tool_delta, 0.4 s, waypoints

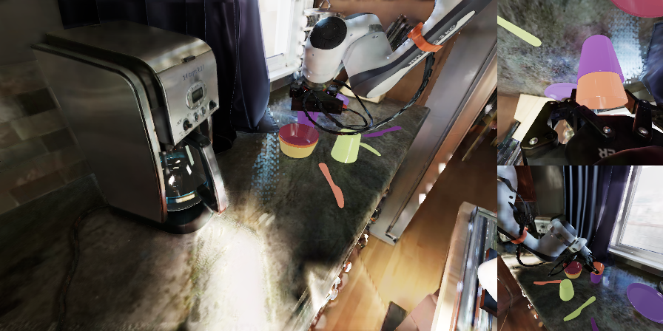R 214 323 785, 15 71 69, -98 0 21, 76. Camera 428, 1 61 79, 100 -1 0

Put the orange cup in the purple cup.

R506502504498501501460
